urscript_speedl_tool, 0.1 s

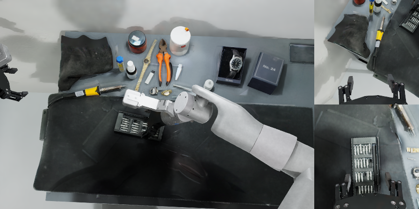R -35 1149 251, -50 86 5, 22 8 97, 69. L -391 1006 333, 51 82 27, 47 0 -88, 70. Camera 1208, 0 97 26, 100 0 0

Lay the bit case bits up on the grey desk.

speedl(in_tool([0.000, -0.010, 0.006, 0.03, 0.00, 0.02]), a=5) # right
rq_move(0) # right
speedl(in_tool([0.000, 0.000, 0.000, 0.00, 0.00, 0.00]), a=5) # left
rq_move(0) # left
